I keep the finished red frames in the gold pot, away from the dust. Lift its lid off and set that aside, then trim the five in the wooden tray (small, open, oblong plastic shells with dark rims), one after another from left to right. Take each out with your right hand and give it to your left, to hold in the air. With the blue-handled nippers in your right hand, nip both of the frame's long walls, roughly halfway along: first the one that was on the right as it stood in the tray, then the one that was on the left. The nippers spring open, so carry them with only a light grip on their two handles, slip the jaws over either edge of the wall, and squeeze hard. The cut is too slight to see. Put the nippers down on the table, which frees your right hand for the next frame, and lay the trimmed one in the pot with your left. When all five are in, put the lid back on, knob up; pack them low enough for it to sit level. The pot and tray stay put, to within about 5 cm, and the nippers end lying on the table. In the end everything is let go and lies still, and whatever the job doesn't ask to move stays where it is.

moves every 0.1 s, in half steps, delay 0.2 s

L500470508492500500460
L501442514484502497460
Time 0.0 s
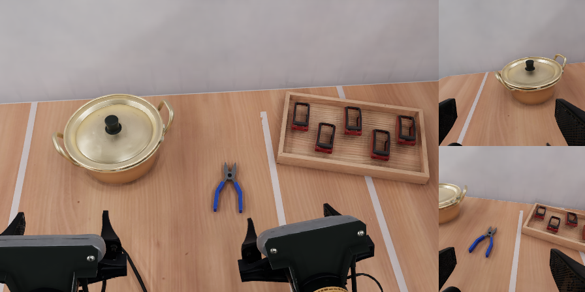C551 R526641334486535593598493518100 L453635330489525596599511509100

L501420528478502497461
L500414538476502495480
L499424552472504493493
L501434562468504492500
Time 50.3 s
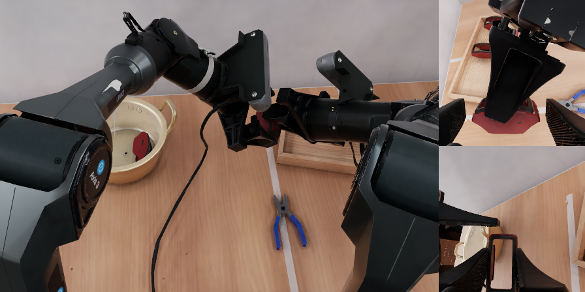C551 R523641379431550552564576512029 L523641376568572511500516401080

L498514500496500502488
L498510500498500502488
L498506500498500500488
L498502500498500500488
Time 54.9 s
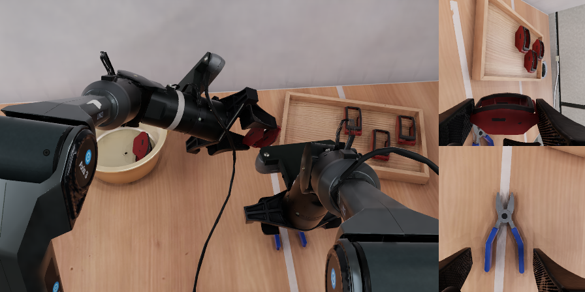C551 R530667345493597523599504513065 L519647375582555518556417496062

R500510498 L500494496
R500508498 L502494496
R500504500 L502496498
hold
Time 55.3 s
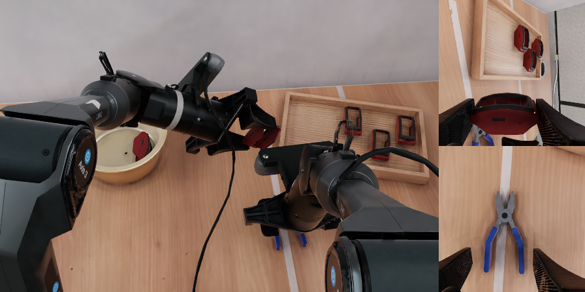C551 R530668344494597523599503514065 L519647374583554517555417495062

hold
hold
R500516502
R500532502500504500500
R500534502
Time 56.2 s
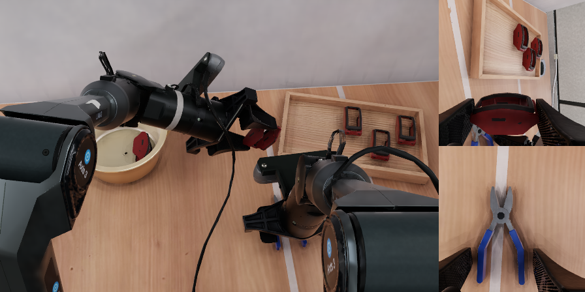C551 R530673344495597523599502513065 L519646374583554517555417495062

hold
R498502498500500500494
R498502498500500500494
R498502498500500500488
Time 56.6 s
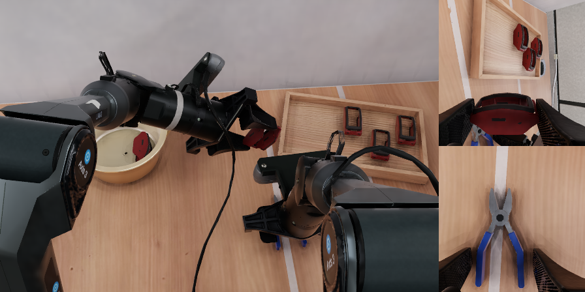C551 R530674345495597524599502513063 L519646374583554517555417495062

R498502496498500502488
R498502496498500502488
R500502496498500500490
R500502494498500500494
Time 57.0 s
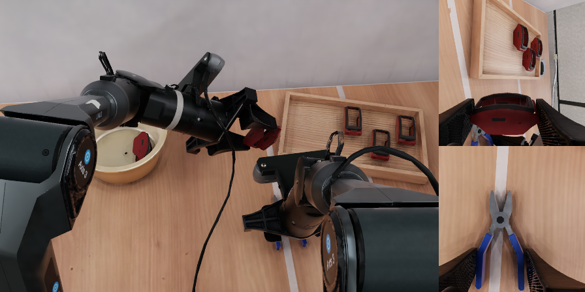C551 R530674345495597525599502513048 L519646374583554517555417495062

R500502496
R500502496
R500502496
R500502496
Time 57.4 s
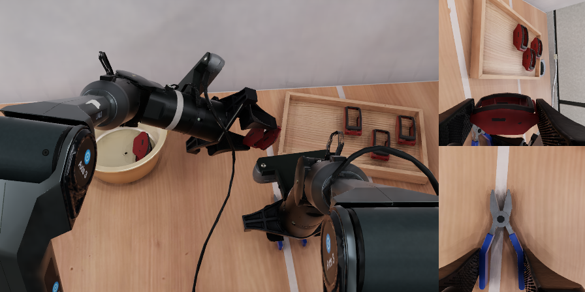C551 R530674345495597525599502513044 L519646374583554517555417495062

R496466498500500508500
R494430502501500516500
R488418507505500528500
R483420525512500537500
R480432533516500541500
R480438533516500543500
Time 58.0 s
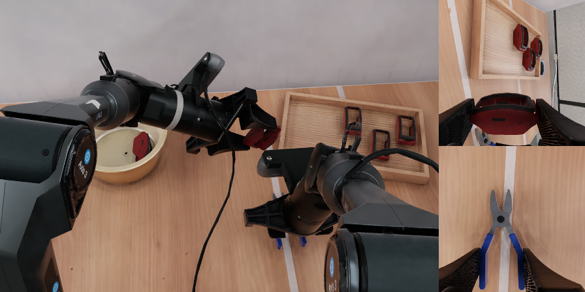C551 R528666343482596521598515512044 L519646374583554517555417495062

R482440533518500543500
R482444533518500543500
R482448531516500543500
R482448531514500543500
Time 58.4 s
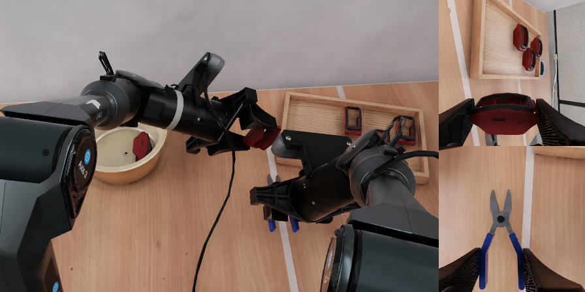C551 R525659347460588527592538511044 L519646374583554517555417495062

R491460526513500529500
R497470520511498515500
R503480514508498502500
R505484512508498500500
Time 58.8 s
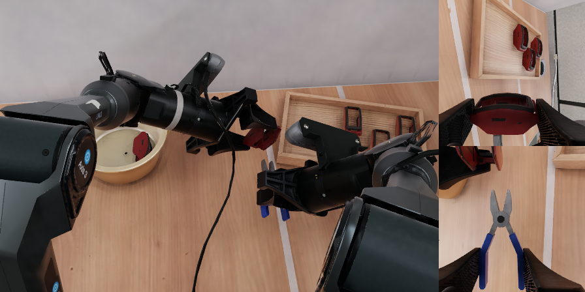C551 R522655349445578530583555511044 L519646374583554517555417495062

R507484514506500498500
R507486512506500498500
R505488510
R504492506
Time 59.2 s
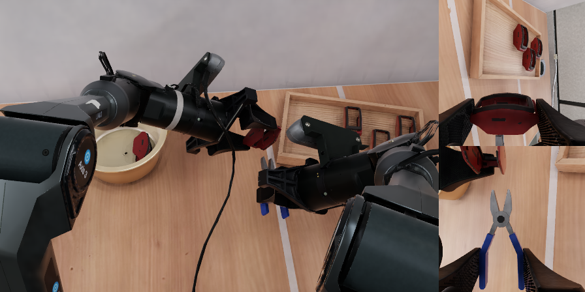C551 R522654350445577531583554513044 L519646374583554517555417495062

R502494504
R500496502
hold
hold
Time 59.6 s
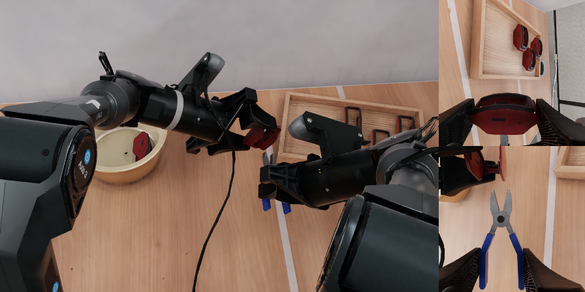C551 R523653350445577532583554513044 L519646374583554517555417495062

R500500508
R499502516
R501502518
R499504518
R499504518
R497504520
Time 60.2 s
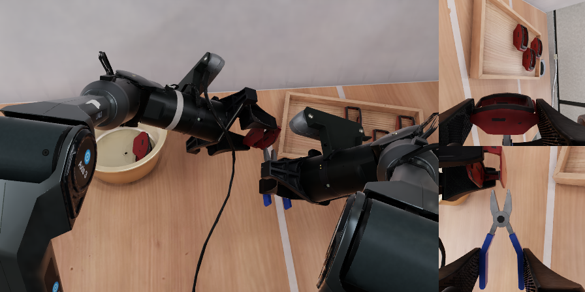C551 R523652353445577533583554514044 L520646374583554517555417495062

R499504520
R499506516
R499506512
R500506508500502500460
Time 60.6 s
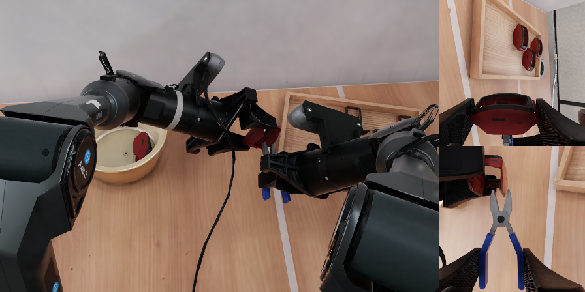C551 R523652355444577532583554514044 L520646374583554517555417495062

R500506506500502500460
R500506506500500500467
R500508504498500498467
R500506504498500498467
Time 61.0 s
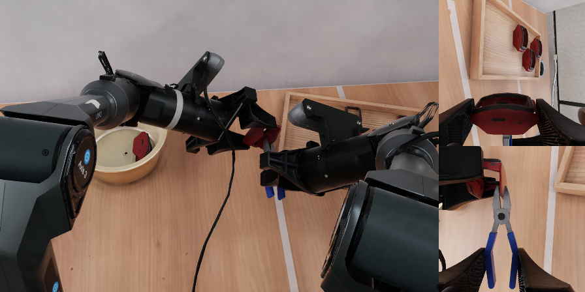C551 R522652355444576533583555514033 L519646374583554517555417495062

R502506502
R502506502
R502504500 L502500496
R502504500 L502500496
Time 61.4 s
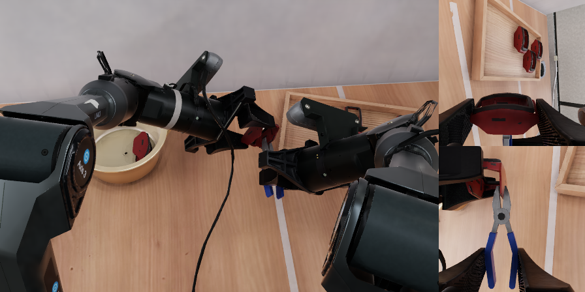C551 R522652356444576532583555514033 L519646375582554518555417495062

R502504498 L502500496
R502504498 L502500496
L502500496
L502500496
L502500496
L502500496
L502500496
L502500496
hold
R502502500500502500514 L502500496
R502502500500502500509
R500502500500500500506
R496496498 L496500504
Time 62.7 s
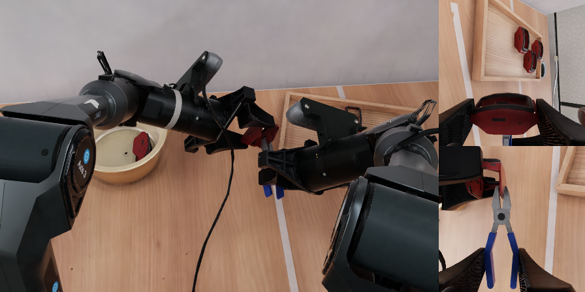C551 R522653356445577532583554513044 L520646374583553516555417495062

R496496498 L494502506
R498496500 L494502506
R501496482 L494502506
R504496466 L494502506
R504496466 L496500506
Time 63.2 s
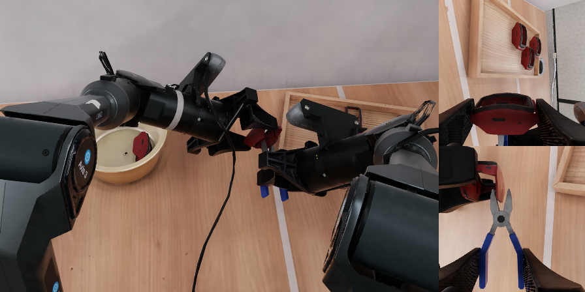C551 R522653356445577532583554513044 L520646374583553516555416495062

R499492472 L498500504
R477480481 L498502504
R457466486 L498502504
R458468496 L498502504
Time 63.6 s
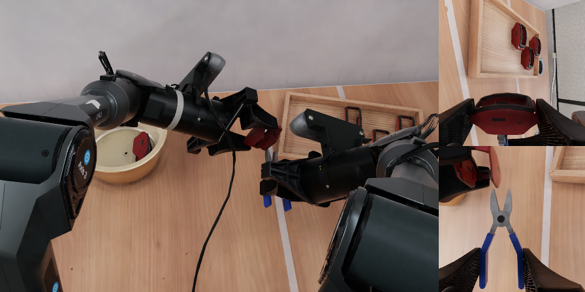C551 R523653352446577533584554511044 L520646373583553516555416495062

R470478505 L498502504
R486486507 L498502504
R493486514 L498502502
R495486518
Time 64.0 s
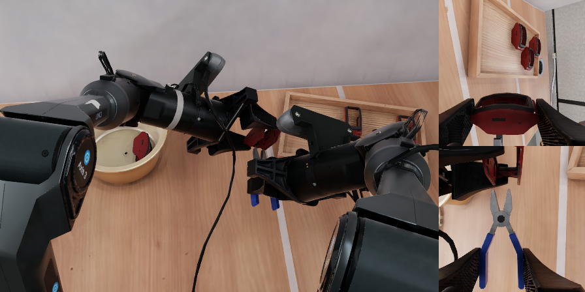C551 R518651351445577532583555511044 L520646374583553516555416495062

R495486522
R495490520
R495490518
R497488518
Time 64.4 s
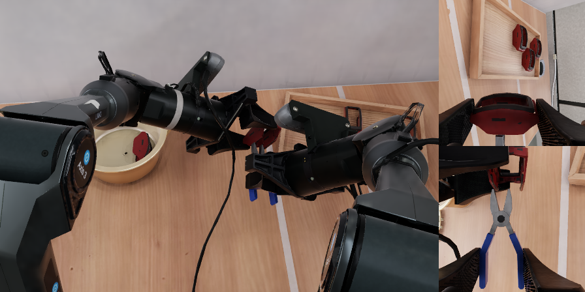C551 R518650353445577531583554512044 L519646374582554517555417495062

R497488516504500500460 L502500496
R499488514504500500460 L504500496
R501488514506502500469 L506500492
R503488516506502500475 L506500490
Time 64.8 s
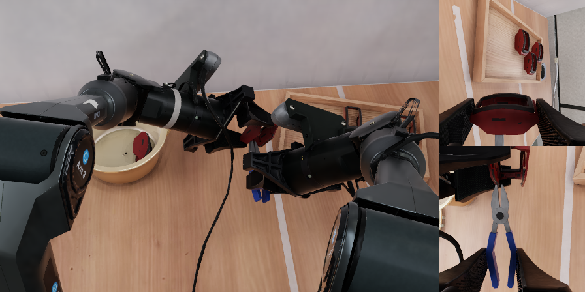C551 R517651353444578530583555512026 L518646376582554519556417496062

R501488516506500500475 L506500490
R501488516506500500475 L506500492
R501488514506500500490 L506500492
R501488514 L506500492
R502490510 L504502490
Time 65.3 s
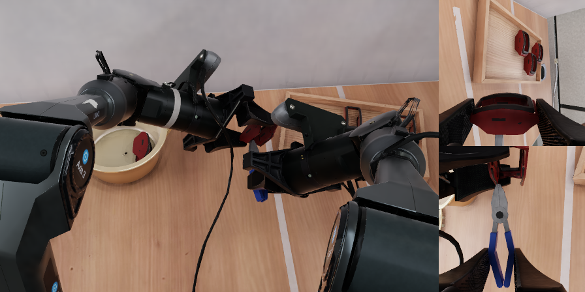C551 R517650353444577530583555513026 L518646376582554520556417495063

R502492508 L504502490
R502494508 L504504490
R500494506 L504504490
R500494506 L504504490
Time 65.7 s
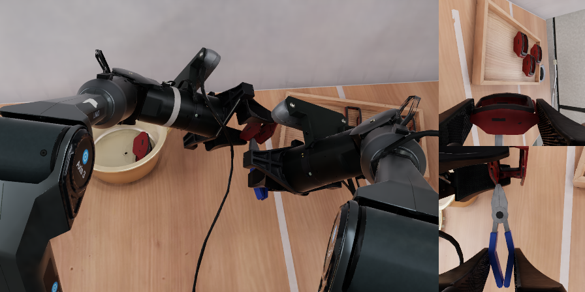C551 R517650354444577530583555514026 L518645376582553520555417495063

R500494506 L504504490
R502494506 L504504490
R502496506 L504504490
R502496506 L504504490
R500496504 L504504490
R500496504 L504504490
R500496504 L504504490
R500496504 L504504490
R500496504 L504504490
R500496496502502500516 L504504490
R501496488502502500516 L504504490
R501498484502502500513 L504504490
R499502476 L500506496
R499504474 L500506498
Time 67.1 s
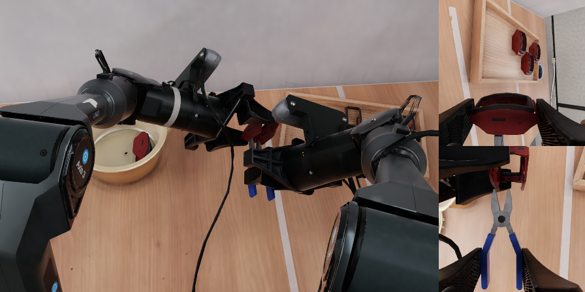C551 R517649354445577532583554514043 L519645375583553518554416495063

R496508468 L494504510
R492514458492496502500 L487500523504492502500
R492514460492496502500 L487500523504492502500
R492514462490496502500 L487500523504492502500
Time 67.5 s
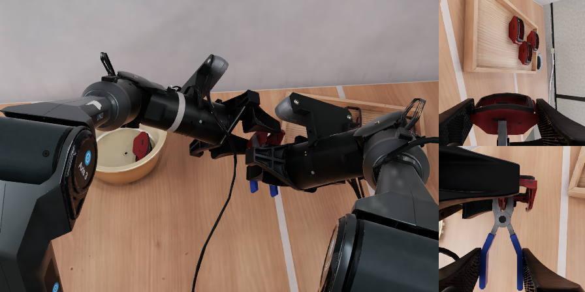C551 R518648355446576536584553514043 L521646371584552513553416494063

R490516461490494502500 L487500521504492502500
R490518461488494503500 L491500518504494502500
R490520461488494503500 L495498514
R490520461488494503500 L498496508
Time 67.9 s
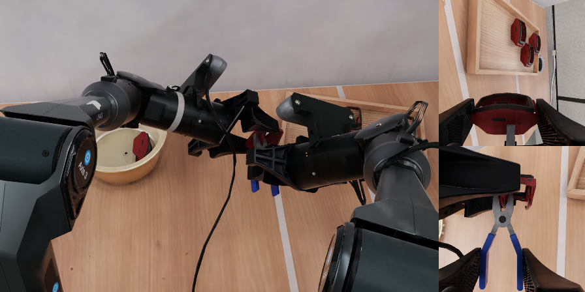C551 R518647355446575538584552515043 L520646373583554515555416495063

R490518467488494501500 L500496504
R493512478492496500500
R497506486
R498502494
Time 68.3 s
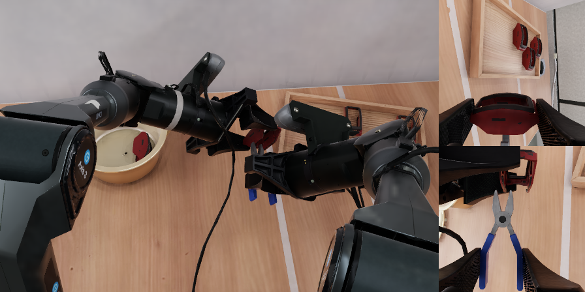C551 R517649351445576534583554514043 L520646374583554516555417495063

R498502498
hold
hold
R498502506
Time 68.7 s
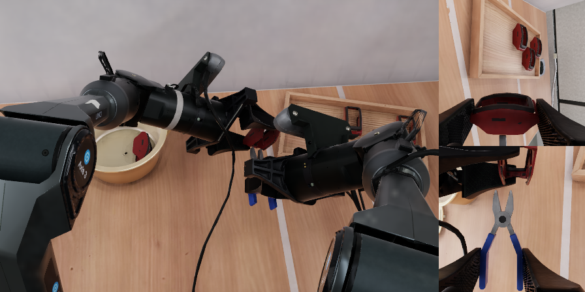C551 R517649350445577533583554513043 L520646374583554516555417494063

R495504512
R495504512
R499502518
R501500524
R503498530
R503496530
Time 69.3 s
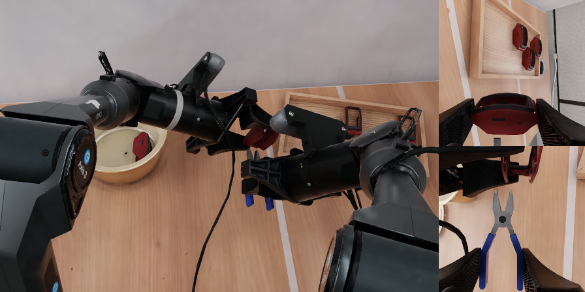C551 R516650350444577531583554513043 L520646374583554516555417494063

R503498528
R503498524
R503498520502502500460
R503496518502502500460
